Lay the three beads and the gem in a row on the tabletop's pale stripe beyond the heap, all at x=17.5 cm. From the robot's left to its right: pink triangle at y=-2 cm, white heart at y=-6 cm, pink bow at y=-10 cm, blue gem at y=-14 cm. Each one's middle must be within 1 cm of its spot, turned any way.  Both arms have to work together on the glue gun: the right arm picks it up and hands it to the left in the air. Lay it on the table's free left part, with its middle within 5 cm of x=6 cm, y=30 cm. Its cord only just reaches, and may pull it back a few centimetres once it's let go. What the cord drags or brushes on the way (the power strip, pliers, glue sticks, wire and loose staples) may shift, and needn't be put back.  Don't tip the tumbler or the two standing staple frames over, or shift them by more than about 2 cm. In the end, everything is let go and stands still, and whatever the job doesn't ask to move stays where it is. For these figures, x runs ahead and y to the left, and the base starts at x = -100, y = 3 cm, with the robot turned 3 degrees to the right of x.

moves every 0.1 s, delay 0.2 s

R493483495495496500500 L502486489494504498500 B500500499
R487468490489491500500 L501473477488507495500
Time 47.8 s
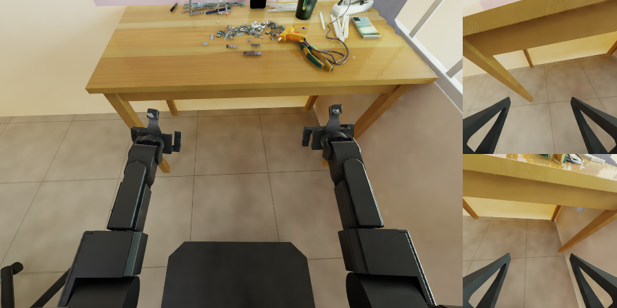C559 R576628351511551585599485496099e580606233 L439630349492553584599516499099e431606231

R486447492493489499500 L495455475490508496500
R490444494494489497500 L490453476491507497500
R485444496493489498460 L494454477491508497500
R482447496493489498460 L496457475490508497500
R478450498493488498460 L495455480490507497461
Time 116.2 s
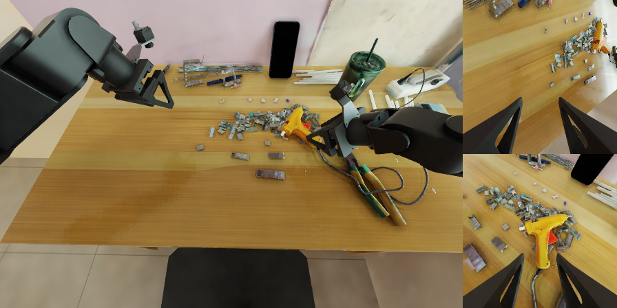C560 R554595320459575553578499562054e638529265 L463578327540591514586468459059e387551269

R497506499
R497504498
R498502499
hold
hold
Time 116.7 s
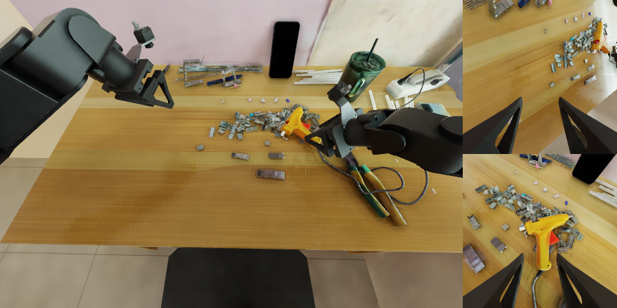C560 R554596320459575552578499562054e637530266 L463578327540591514586468459059e387551269

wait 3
R498513506500500501500
R496526511
R498524510
R501515504
R503507501
R503505499500500499460
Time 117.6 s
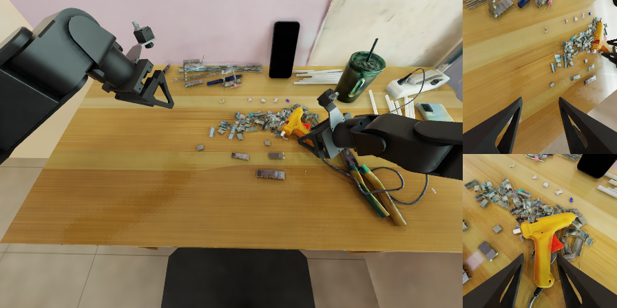C560 R552603323458574552578500563054e635534269 L463578327540591514586468459059e387551269

R501504498499499500460
R500502498499499500460
R502501500500500500472
R501501499500501500472
R502501499499501499472
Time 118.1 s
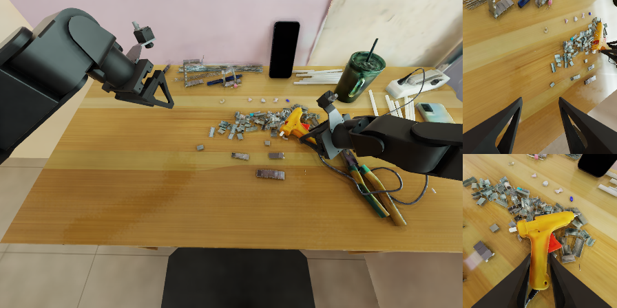C560 R552605324458574552578500563030e635534269 L463578327540591514586468459059e387551269

R497478495
R494455494
R493460496502499502490
R498473503505500503490e507494490
R506490503e505500491
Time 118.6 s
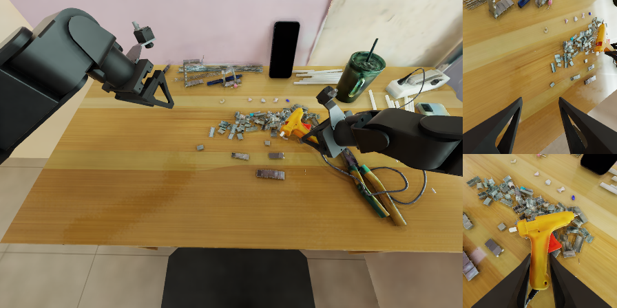C560 R551599321459577549577501563030e635532269 L463578327540591514586468459059e387551269

R507493503
R507493504
R506492504
R505494502
R501495501
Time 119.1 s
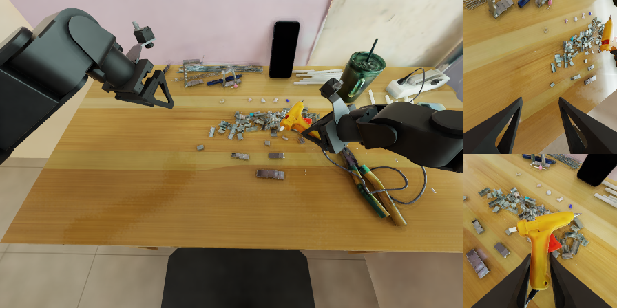C560 R551596322458576550578501563030e636532268 L463578327540591514586468459059e387551269

R500497500
hold
hold
hold
hold
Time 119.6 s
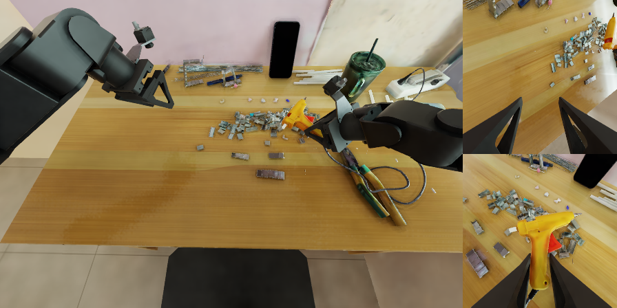C560 R551595322458575551578500563030e636531267 L463578327540591514586468459059e387551270

R490492492500498499490 L507500501
R481483484500496498490 L514500501499500500500
R469476478500494499490 L520499501498501500500e508490518
R473482485501494500490 L518496502e504484516
R464487485500492501490 L514495503500502501500
R465489486499494498490 L517499502
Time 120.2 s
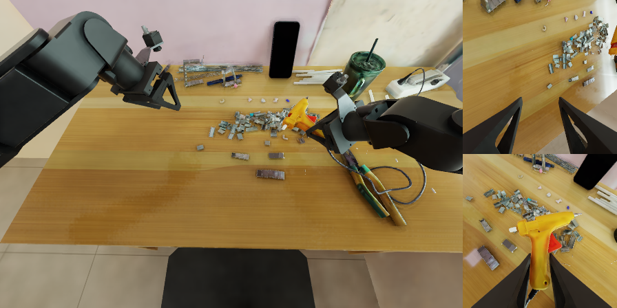C560 R548589317461577551578497563030e635530269 L467579327539591512586468461059e389550273

R457485484500491499490 L522499502498502499500
R454492487500491500490e470514534 L522498503e511485520
R456500493500493499490e465518534 L520497505499500500500e509479520
R453505495498493499490 L515497506
R467504497499495499490 L512499505
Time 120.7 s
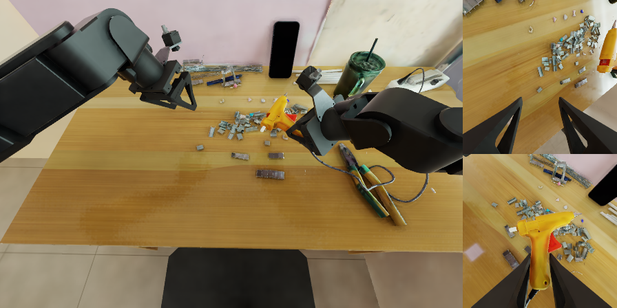C560 R534583313461578549573494568030e626533280 L476579326540591508585466460059e393546280

R471505501500496498490 L515501503499501500500e509488513
R468507503499496497490 L515499506499499500500e510483516
R457505502500494498490 L515496507499500501500
R466503501500495498490 L514498505
R475504502500497498490e474507514 L511501503
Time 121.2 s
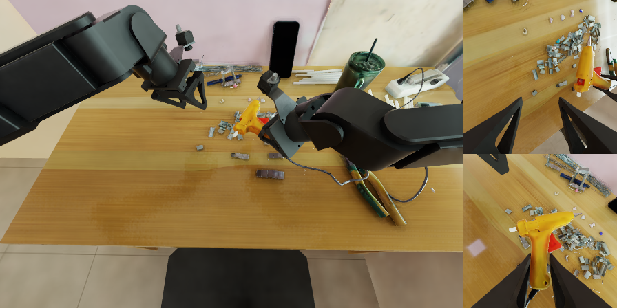C560 R518585312459579545568494573030e612538292 L482579327539592507586467461059e397540286

R479504503500498498490e477507512 L509500503e507487510
R475505500499497499490 L511499504499500500500e508484511
R477504499499497499490 L507496506
R482504500 L507498506
R484504500 L506500504
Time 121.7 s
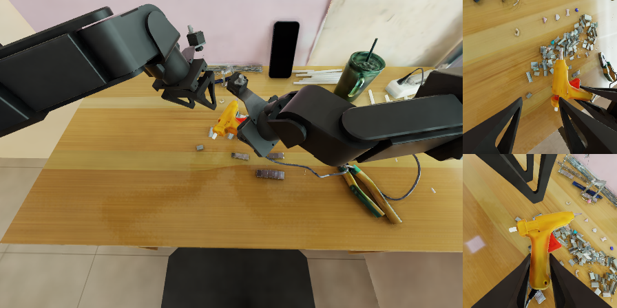C560 R508586312459580543564492576030e601540299 L487579327538592505586466461059e401537290

R485504499500498499490 L506499504
R486503499500497498490 L506498504e505490507
R486503499499497498490 L506498504499500500500e505488507
R486502500 L503497506
R488502500 L504498505
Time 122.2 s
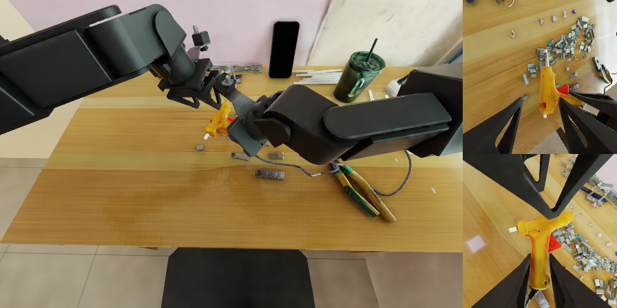C560 R504586313459581542563492577030e596541301 L489579327539592504586466461059e402536292

R491502499 L504499502
R493502499 L503498502
R494501499 L503498502
R494501498 L503498503
R495501498 L502498503
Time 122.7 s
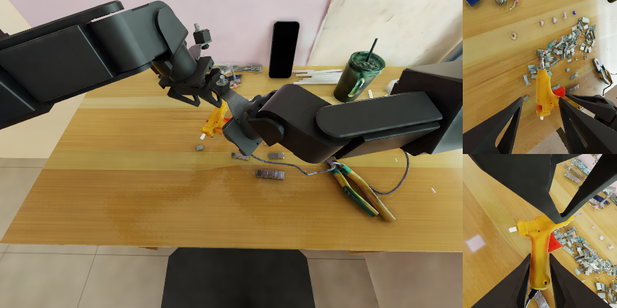C560 R502586313459581542563492578030e594541302 L490579328538592504586466461059e403534293

R497501499 L500499502
hold
hold
hold
hold
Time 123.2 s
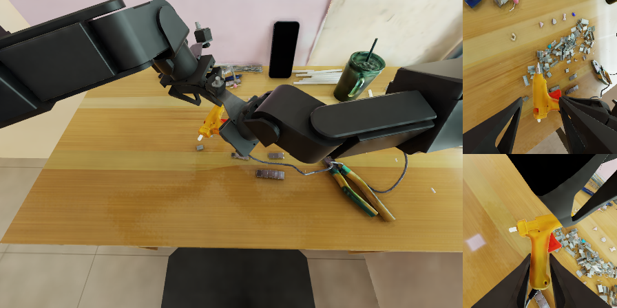C560 R500587313459581541562491578030e593541303 L490579328538592504586466462059e404534294

L503510499
L505517498
L506521496
L505522494
L503517496
L503514497
L502513498
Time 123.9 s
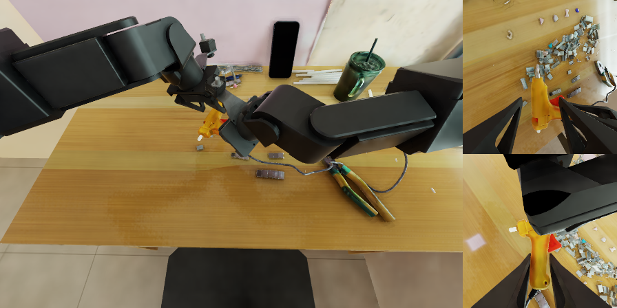C560 R500587313459581541562491578030e593541303 L492584328539592504586466462059e405537294

L502513497
L502511497
L502511497
L503510498
L502509498500500500460
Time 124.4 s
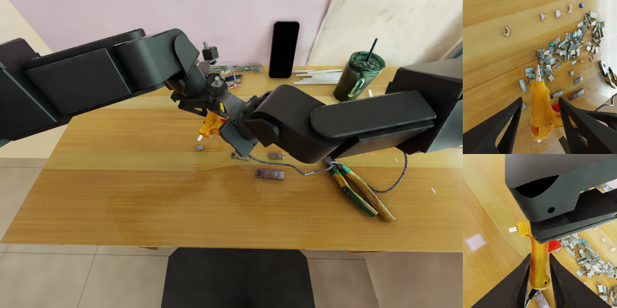C560 R500587313459581541562491578030e593541303 L493588328539592504586466462059e406539294

L501507497500500500460
L500505497499500500460
L501504496499501500476
L501504496499501500476
L501504496499501500476
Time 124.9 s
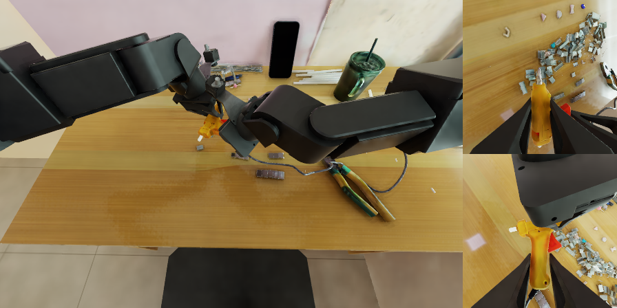C560 R500587313459582541562492578030e593541303 L493589328538592505586466462025e407540294

L501504496
L501503497
L500502498
L500502498
L500502498
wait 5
R500498501
R500498501
R500498501
R500498501501500500527
R500498501501500500526
R500499501501500500523
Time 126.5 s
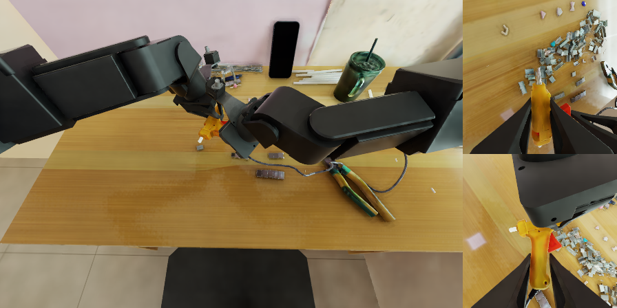C560 R500588312460582540561492579031e593541303 L494590328539592504586466462025e407541294

R501504497499500499505 L501491506
R501505497 L501490507503499499490
R501505497 L501491506
R501504497 L501491505
R505489493 L498493504
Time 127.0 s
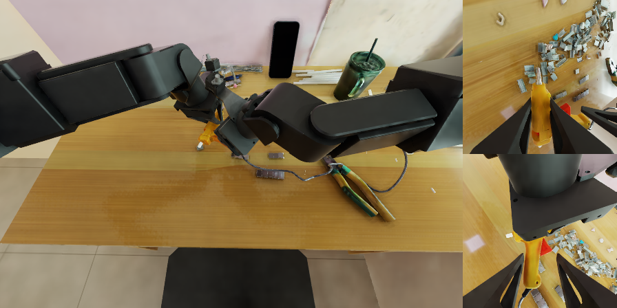C560 R500586314459581542562491578054e593540303 L493593326538593502586466462025e407542294

R509475489 L495496502
R510463487 L493499501
R508470493 L493499500
R516486500 L479500500500497501490
R526497506 L466500500500495502490
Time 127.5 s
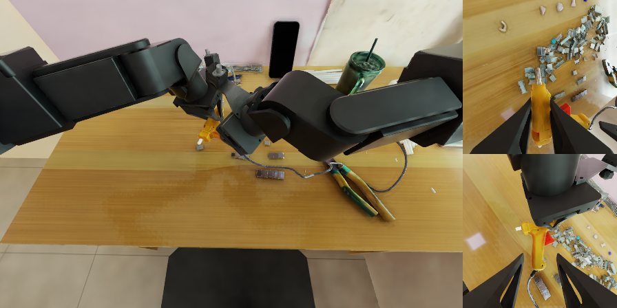C560 R502578309459581542561490579054e594536304 L493591327538592503586466462025e405540293

R531498509e537502481 L458502501500493502490
R529498508e535503480 L459503499500493502490
R527499506 L462503497500494502490
R528499507 L463505496499494502490
R529498507 L462505496499493502490
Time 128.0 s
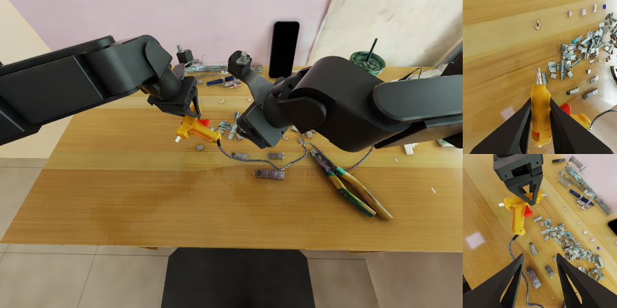C560 R511575311459581541560490579054e605534298 L477590329535593509590469468025e396538286

R529499506 L461505496499493502490e480501475
R529498506 L462505495498494502490e481502475
R520499504 L462506496499494502490
R510500502 L460505499499493503490
R503500500 L458505499499492503490
